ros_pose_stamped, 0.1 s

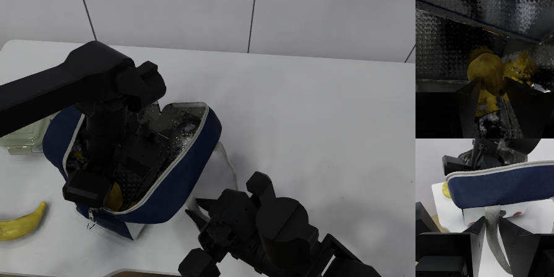R 209 -17 134, 54 77 -34, 82 -57 2, 15. L 271 152 87, -20 20 -96, -97 12 23, 31. Camera -32 -49 673, 57 3 -82, 6 -100 0
right_pose: {position: {x: 0.2088, y: -0.0166, z: 0.1336}, orientation: {x: -0.725, y: -0.382, z: -0.511, w: 0.258}}
right_gripper: {position: 0.0155}
left_pose: {position: {x: 0.2714, y: 0.1524, z: 0.0873}, orientation: {x: 0.648, y: -0.748, z: -0.143, w: 0.010}}
left_gripper: {position: 0.0307}

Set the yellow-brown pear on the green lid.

right_pose: {position: {x: 0.2101, y: -0.0187, z: 0.1315}, orientation: {x: -0.726, y: -0.385, z: -0.509, w: 0.256}}
right_gripper: {position: 0.0000}
left_pose: {position: {x: 0.2713, y: 0.1524, z: 0.0871}, orientation: {x: 0.648, y: -0.748, z: -0.143, w: 0.010}}
left_gripper: {position: 0.0231}
